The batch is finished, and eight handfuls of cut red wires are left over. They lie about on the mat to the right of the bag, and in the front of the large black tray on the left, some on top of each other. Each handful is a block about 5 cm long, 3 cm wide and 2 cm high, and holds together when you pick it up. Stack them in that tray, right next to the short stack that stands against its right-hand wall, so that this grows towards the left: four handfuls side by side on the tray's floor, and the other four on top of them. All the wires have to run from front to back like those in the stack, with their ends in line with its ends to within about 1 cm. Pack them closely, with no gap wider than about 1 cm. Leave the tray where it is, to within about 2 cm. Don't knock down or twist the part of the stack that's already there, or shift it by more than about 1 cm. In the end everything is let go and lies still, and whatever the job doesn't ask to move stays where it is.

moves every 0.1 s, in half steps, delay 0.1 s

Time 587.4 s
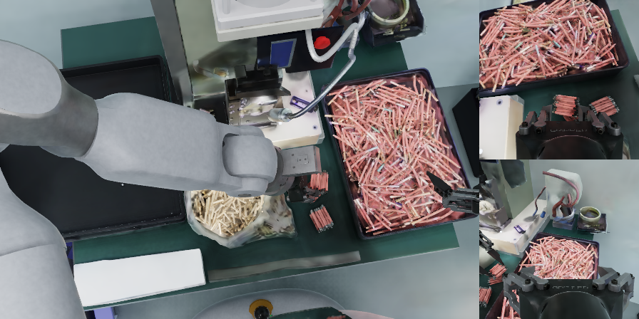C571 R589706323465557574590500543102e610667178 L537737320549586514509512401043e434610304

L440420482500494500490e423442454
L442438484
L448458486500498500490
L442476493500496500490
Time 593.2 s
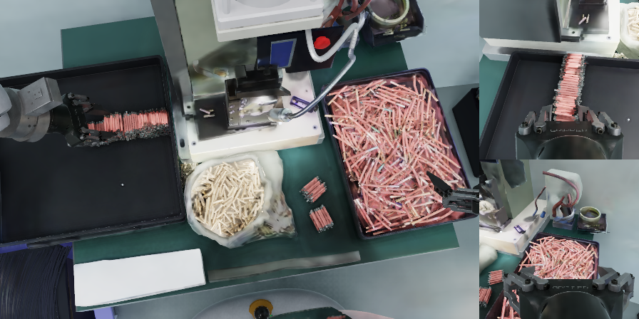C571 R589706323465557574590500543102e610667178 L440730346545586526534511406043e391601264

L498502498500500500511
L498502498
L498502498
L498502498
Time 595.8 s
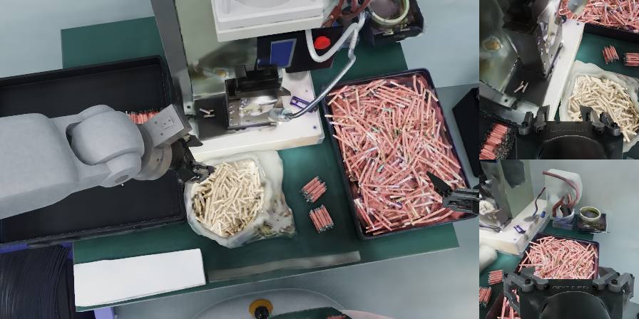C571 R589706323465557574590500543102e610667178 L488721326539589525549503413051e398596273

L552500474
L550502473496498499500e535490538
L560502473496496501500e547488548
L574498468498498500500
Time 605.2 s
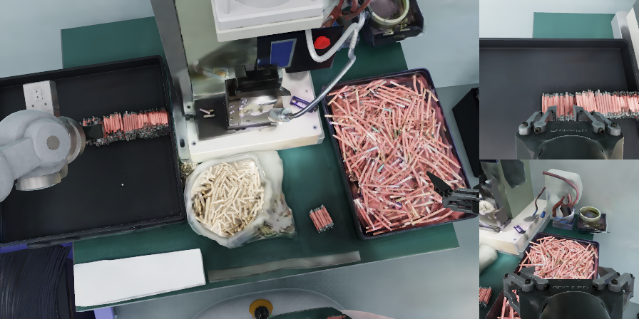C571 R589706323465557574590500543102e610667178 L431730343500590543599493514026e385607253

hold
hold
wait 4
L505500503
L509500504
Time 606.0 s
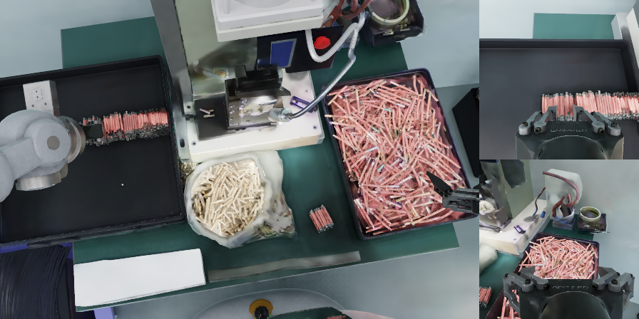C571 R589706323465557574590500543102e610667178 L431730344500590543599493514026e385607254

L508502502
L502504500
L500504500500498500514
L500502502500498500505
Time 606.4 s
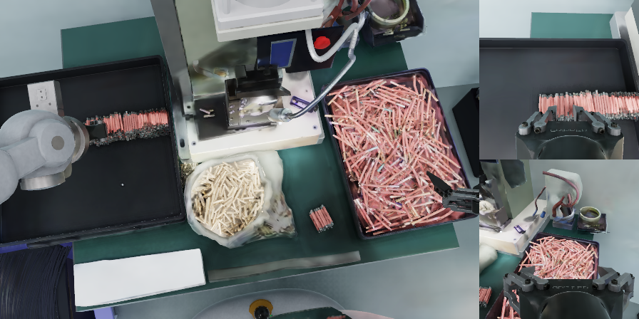C571 R589706323465557574590500543102e610667178 L432731344500590543599493514027e386607255

hold
hold
hold
hold
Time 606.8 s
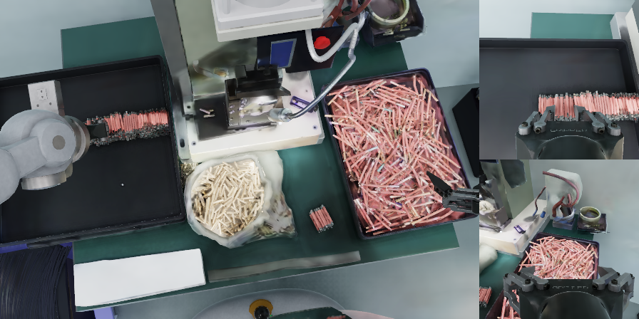C571 R589706323465557574590500543102e610667178 L432731344500590543599493514031e386607255

hold
L505476497500502500500
L511454494500504500500
L529450489500510500500
L542460482500516500500
L552476474500518500506
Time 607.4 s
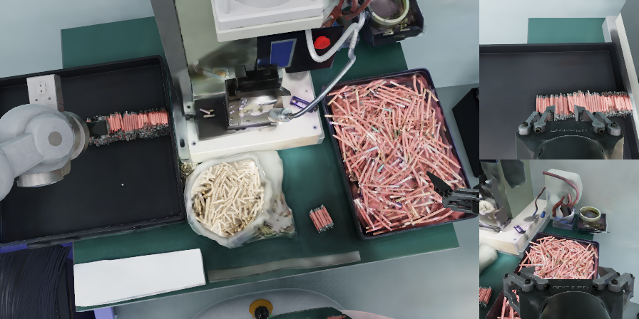C571 R589706323465557574590500543102e610667178 L435724342502590543599494510031e385605252

L556484473500518500506
L564494468500520502510
L570496467500522502507
L573500463498522500500
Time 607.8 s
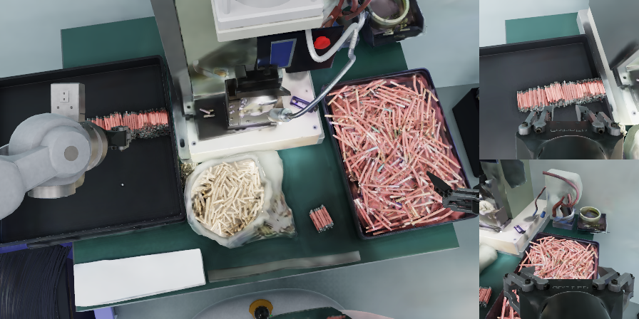C571 R589706323465557574590500543102e610667178 L446721338506590542600494497039e385604253

L550502473498516500500
L551502471500516500506
L562500467500518500506
L573502460498522500500
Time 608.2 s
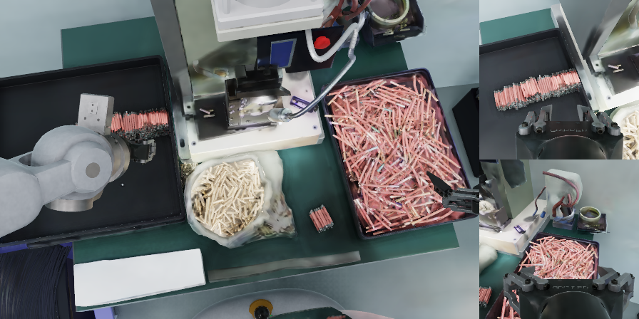C571 R589706323465557574590500543102e610667178 L457721332511590541599495485045e387604256

L550500473500516502500
L550500475500516500506
L561500471500520500506
L573500463500522500505
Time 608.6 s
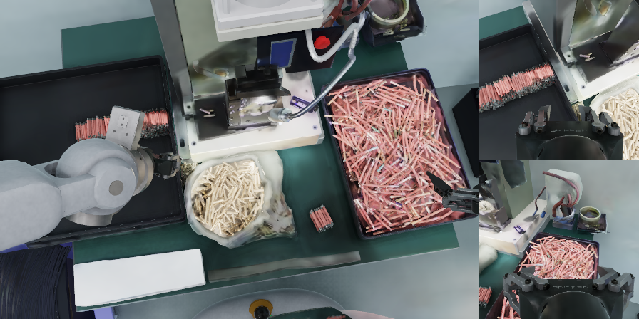C571 R589706323465557574590500543102e610667178 L468721327515591539596496473050e389603261

L550498473500516500500
L548500473500516500506
L559500469500518502506
L571500461500522500500
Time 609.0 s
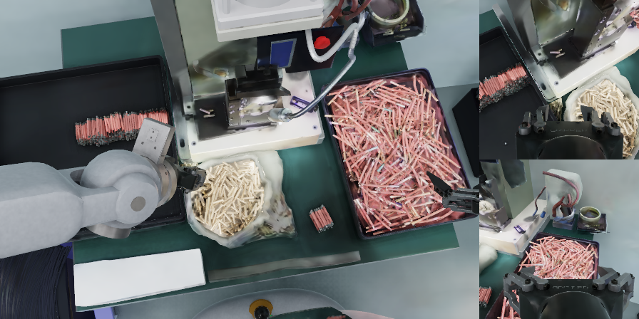C571 R589706323465557574590500543102e610667178 L479721322519591538592496461056e393603268

L550498473500516500500
L548500473500514500506
L559498469500518500506
L569500461500522500500
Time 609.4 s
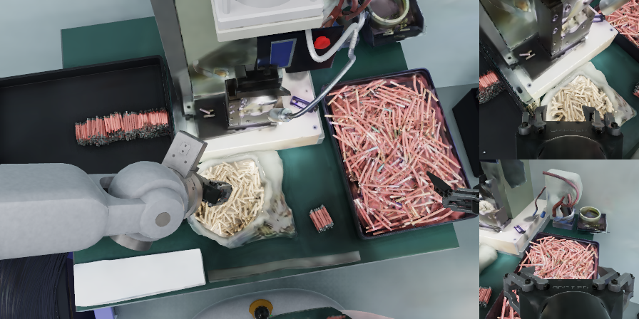C571 R589706323465557574590500543102e610667178 L491721316523591535587497451061e398603275

L548500473500516500500
L548500473500516500500
L557498469502520502500
L569498463500522500500
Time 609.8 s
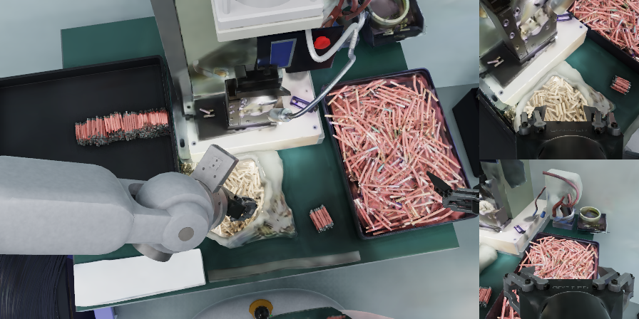C571 R589706323465557574590500543102e610667178 L502721311527591532580497440064e404603283

L548500473500514500500e525516527
L546500474500514500500e529516528
L558502467500520500500
L551500471500518500500
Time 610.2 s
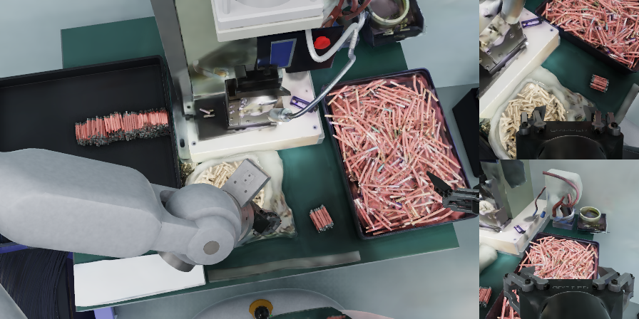C571 R589706323465557574590500543102e610667178 L513721305531591529572498431064e412606290

L545506476500516502500
L549512481502516502500
L555522482502518500500
L551530490500518500500
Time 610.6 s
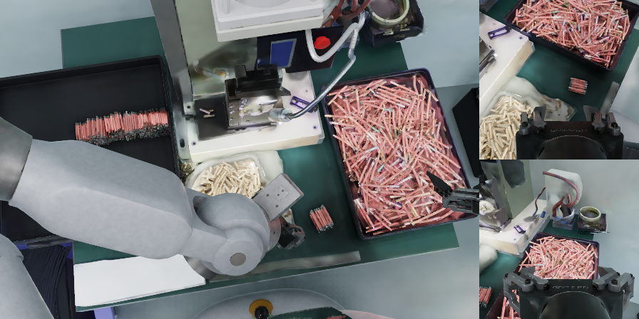C571 R589706323465557574590500543102e610667178 L523723300534591526563499423064e422608298

L545538497500516502500e557512532
L538540505502514502500e554508527
L520530504500510500500
L511526506500508500500
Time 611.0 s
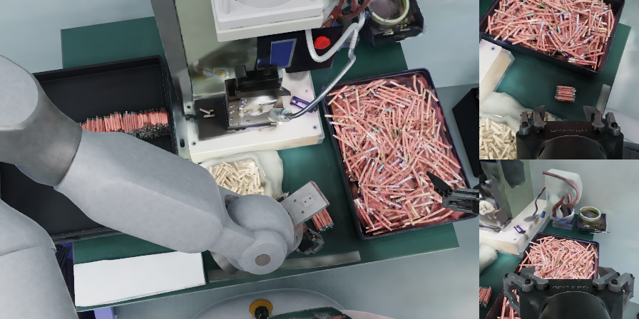C571 R589706323465557574590500543102e610667178 L532729299536591522554499416064e432611304

L511526506500508500500
L511526504500508502500
L507522505500506502500
L507518504500506500500
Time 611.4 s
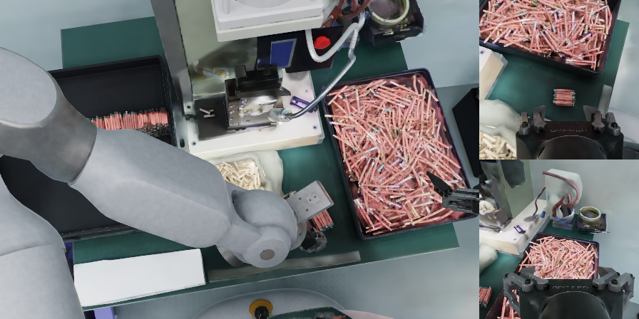C571 R589706323465557574590500543102e610667178 L535734300537590520550499413064e435613305

L504516503
L504514501500504502500
L504512501e515500505
L504512501500504502500
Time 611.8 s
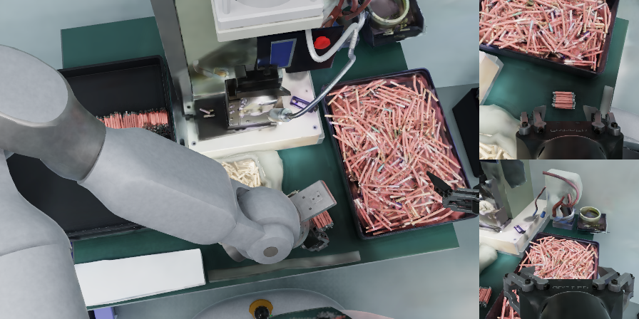C571 R589706323465557574590500543102e610667178 L537737301538591519547499412064e437615306

L504512503500504500500
L501506504
L498504500
hold
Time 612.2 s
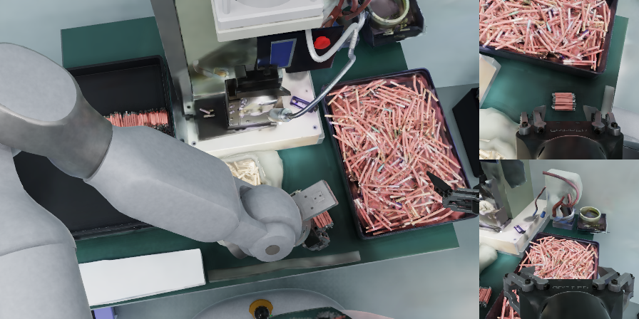C571 R589706323465557574590500543102e610667178 L537738301538591519546499411064e439615306

hold
L505518503500502500500
L511536506500504500500
L511540508500502502495
L510534510500500502495
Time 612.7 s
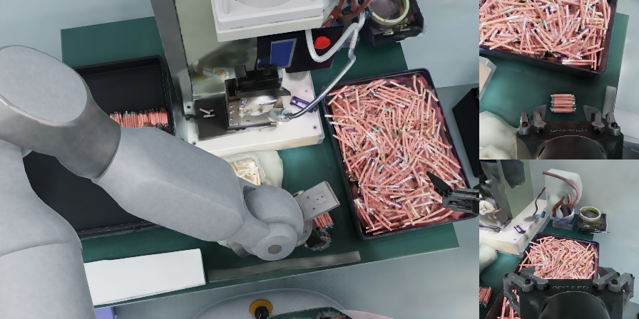C571 R589706323465557574590500543102e610667178 L539742302538591518544499410064e441617307

L507518505500500500462
L500508502500500500464
L498500500500500500474
L498500500500500500485
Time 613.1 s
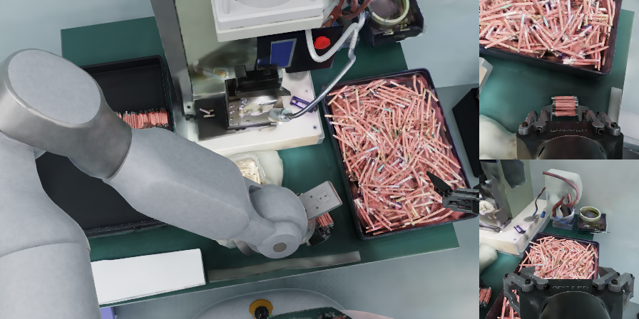C571 R589706323465557574590500543102e610667178 L540745303538591518544499410041e442619307

L498500500500500500485
L498500500500500500485
L487472493
L474444489
L462412484502506500490
L457396481500508500490
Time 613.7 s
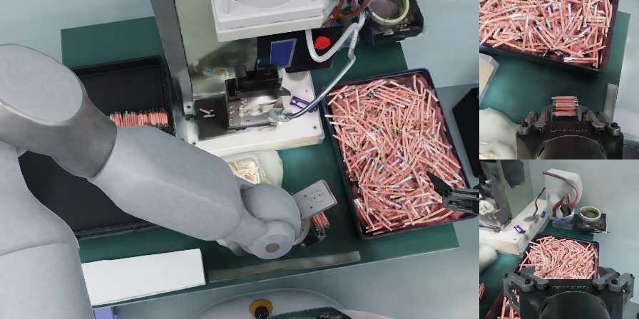C571 R589706323465557574590500543102e610667178 L536739302538591518544499410040e438614306

L451414488500508500490
L447438498500506498490
L442462507500504500490
L442476515500504500490
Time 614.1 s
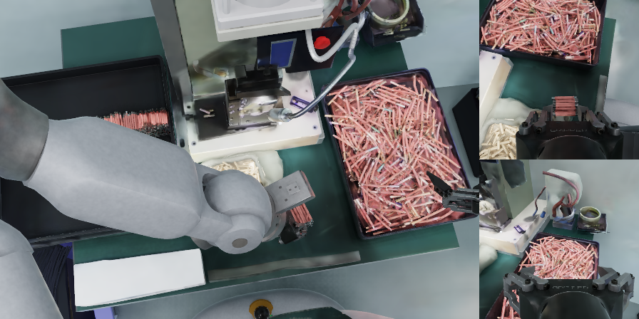C571 R589706323465557574590500543102e610667178 L526723301539591516540499408040e425600298

L440488523500504500490
L433494529502504502490e465456462
L447498528e483460474
L447498530502502500490
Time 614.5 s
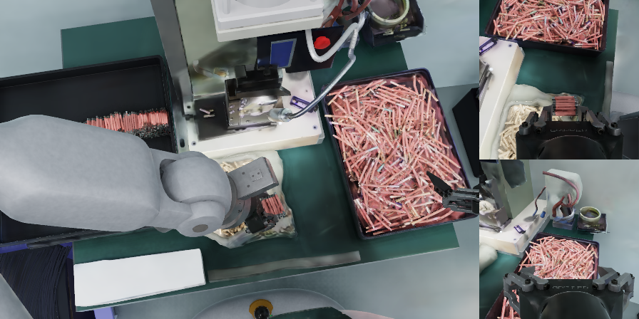C571 R589706323465557574590500543102e610667178 L514721304539591515537499407040e416593291

L439498531
L429498539500502500490
L453498529
L451498531502500500490
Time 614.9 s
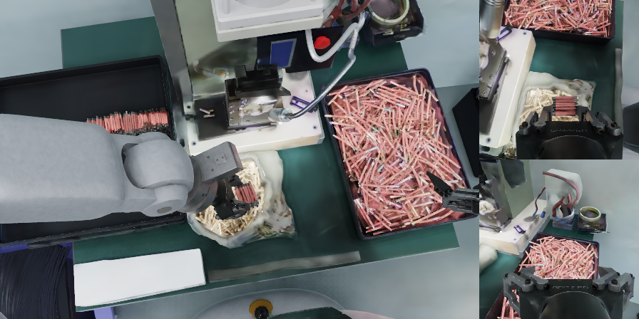C571 R589706323465557574590500543102e610667178 L502721309540591513534499406040e410588284

L443498529502504500490e481480472
L429498539e478480467
L451498531
L449498529502502500490
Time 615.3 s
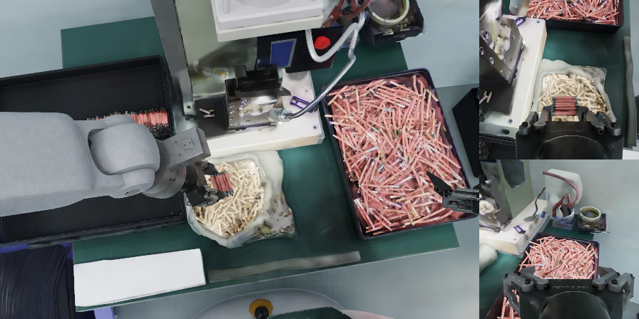C571 R589706323465557574590500543102e610667178 L491721314540591513532499405040e406586278

L444496527
L427498538502502500490
L449498529
L447498530
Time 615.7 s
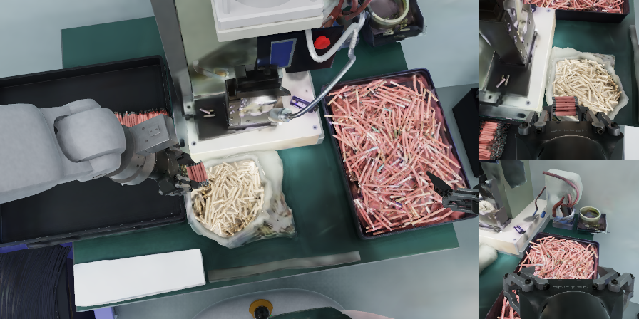C571 R589706323465557574590500543102e610667178 L480721319541591511529499404040e403584274

L441496529500504500490
L427498537
L447498530e482508480
L448498526502502500490e482512480
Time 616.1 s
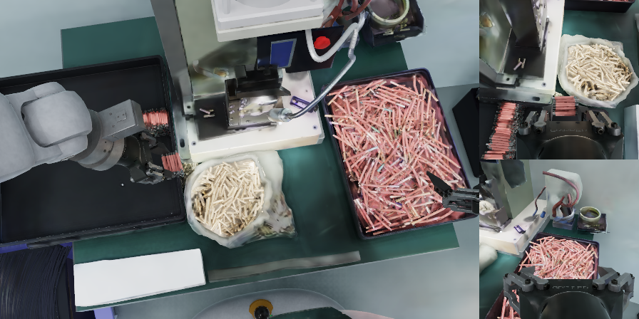C571 R589706323465557574590500543102e610667178 L469721324541591510527499404040e400584270

L442498527
L427498537502502500490
L448498526
L447496528502502500490
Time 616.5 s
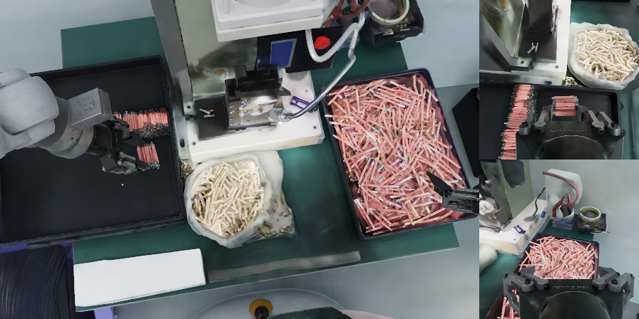C571 R589706323465557574590500543102e610667178 L458721328541591509525499403040e398586267

L440496527
L424500536502502502490
L446500526
L448500526502502500490e491516496
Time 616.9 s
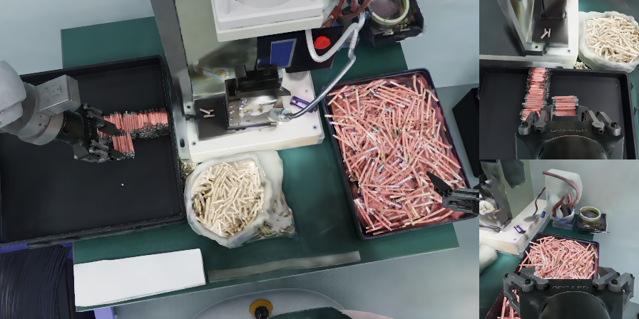C571 R589706323465557574590500543102e610667178 L446721332541591508522499402040e397587267

L440500525e489520496
L424500532502502500490
L448498526
L452504525502502500490
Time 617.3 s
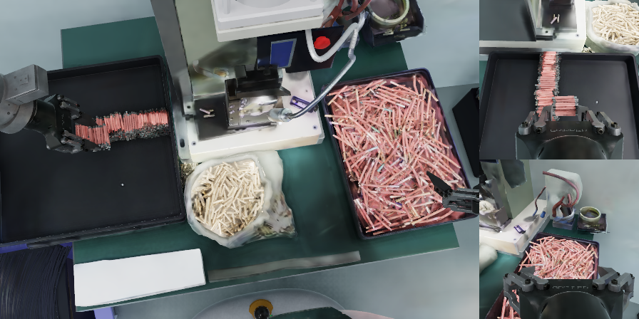C571 R589706323465557574590500543102e610667178 L435721336542591508519499402040e395590266

L453506521
L461506521
L474510519502502502490
L478516516
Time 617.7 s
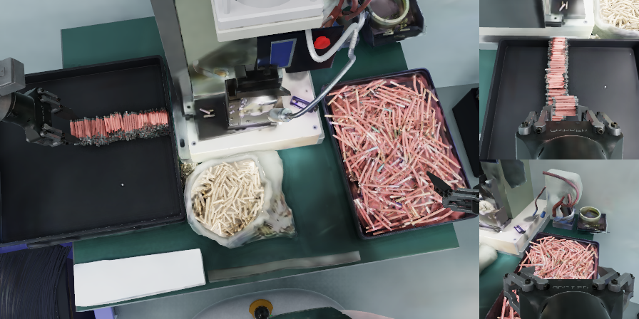C571 R589706323465557574590500543102e610667178 L427723340542591507518500402040e395592268

L476518516
L485510511
L496510509
L502512509
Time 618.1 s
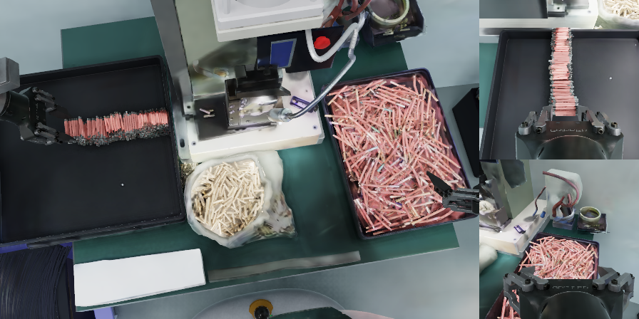C571 R589706323465557574590500543102e610667178 L423726341541591507517500402040e396595271

L501514506
L500510508
L502510509
L502510509
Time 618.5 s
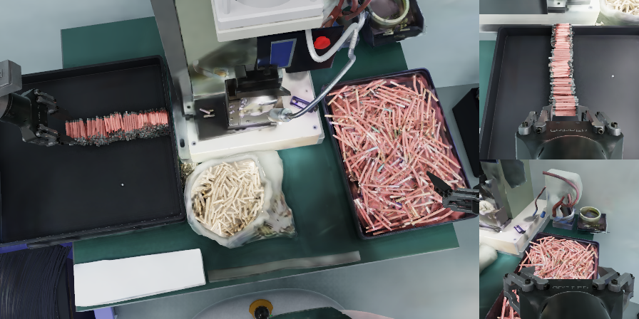C571 R589706323465557574590500543102e610667178 L423729341541591507517499402040e397597272

L503510507
L503506507
L503502507
L503498507
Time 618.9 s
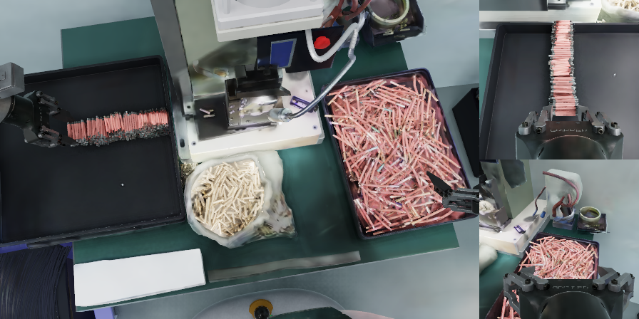C571 R589706323465557574590500543102e610667178 L423731342541591506517499401040e397598273

L503498507
L503498507
L503498505
L503498505
hold
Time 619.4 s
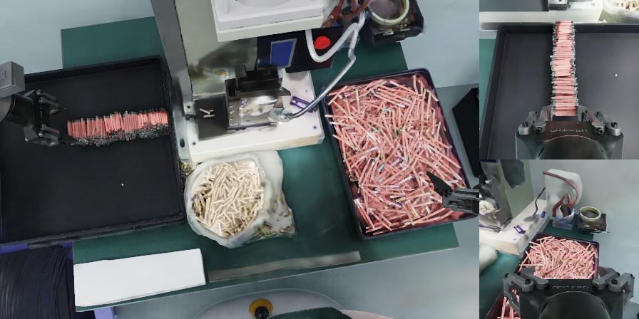C571 R589706323465557574590500543102e610667178 L423731342541591507517500402040e397598273

hold
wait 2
L506500501
L511502504
L509504504
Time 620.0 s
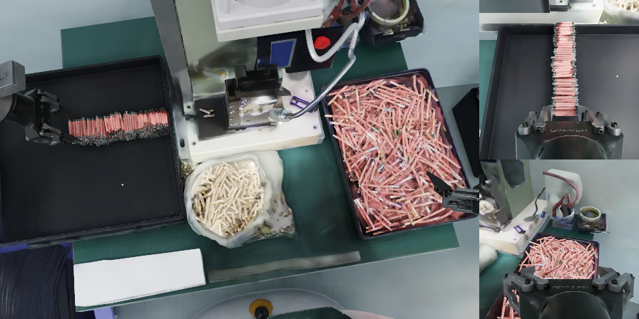C571 R589706323465557574590500543102e610667178 L424731343541591507517500402040e397598273

L504508501
L498506498498500500514
L498502500498500500513
L500500500500500500511
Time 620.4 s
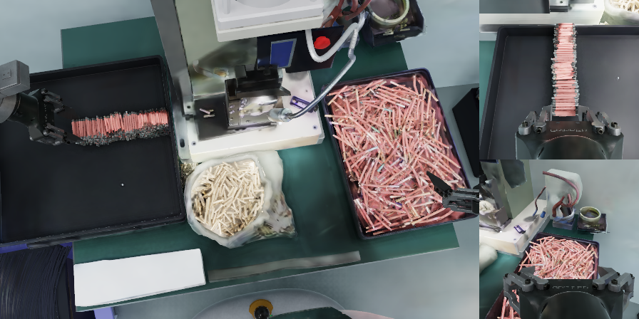C571 R589706323465557574590500543102e610667178 L425731343542591507517500402045e398599274

hold
hold
hold
hold
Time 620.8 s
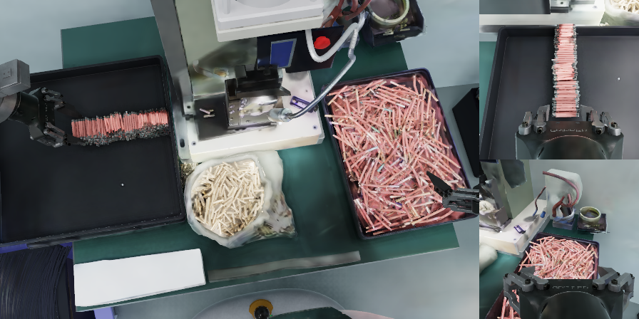C571 R589706323465557574590500543102e610667178 L425731343542591507517500401052e398598274

L496470497
L495438497
L485418495500500500511
L478420486500500500511
L458428473500500500516
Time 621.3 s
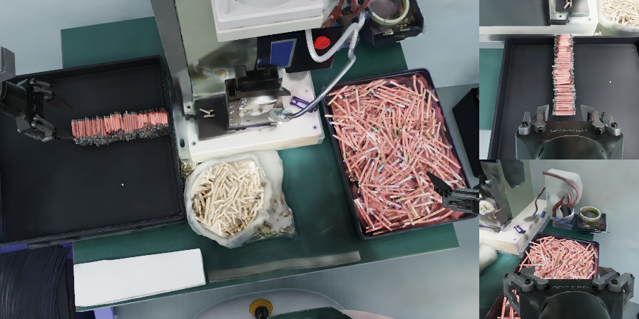C571 R589706323465557574590500543102e610667178 L423719342542591507517499401058e396593268

L449430467500500500510
L445440467500500500506e472488433
L451446470e473496440
L474470485
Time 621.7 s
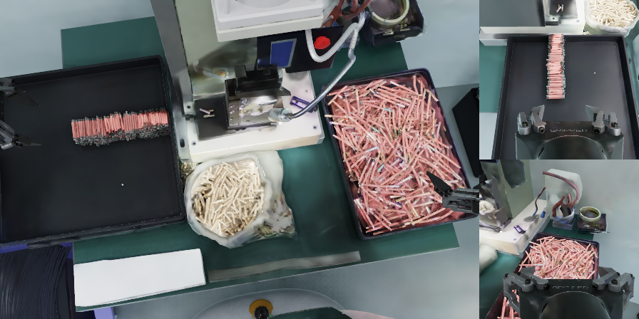C571 R589706323465557574590500543102e610667178 L413706336542591506517499401070e391588257

L492488498
hold
hold
hold
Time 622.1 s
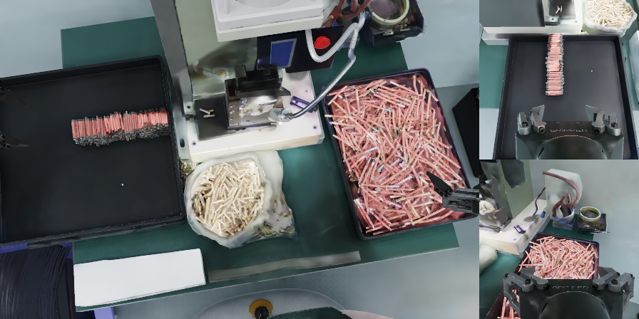C571 R589706323465557574590500543102e610667178 L410704335542591507517500401070e390588254

hold
hold
hold
hold
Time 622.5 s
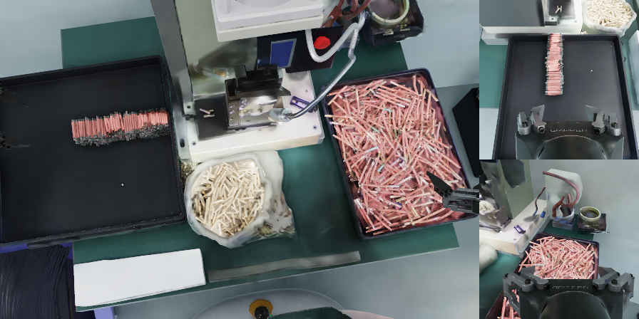C571 R589706323465557574590500543102e610667178 L410704335542591507517499401070e390588254

hold
hold
hold
hold
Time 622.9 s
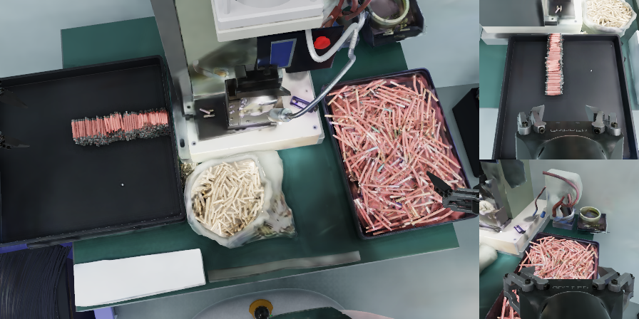C571 R589706323465557574590500543102e610667178 L410704334542591506517499401070e390588254

hold
